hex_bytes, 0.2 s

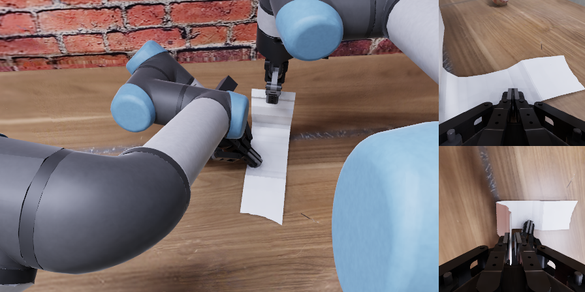R 97 629 648, 0 100 3, -15 3 -99, 8. L 66 777 612, 71 61 -34, -44 1 -90, 1. Camera 799, 0 77 64, 100 0 0

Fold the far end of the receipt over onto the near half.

7F789A8288268127FFFFF800800800800800800FFF
